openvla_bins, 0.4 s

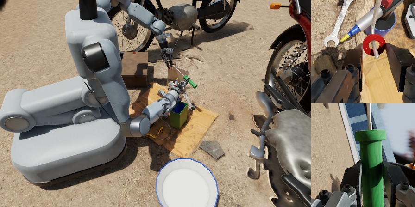R 230 -166 1314, 64 -62 44, 7 -53 -84, 22. L 111 -282 1431, 31 91 29, -82 41 -41, 24. Camera 1109, 0 -71 -71

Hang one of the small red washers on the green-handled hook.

128 128 128 128 128 128 1 128 129 128 127 129 127 96
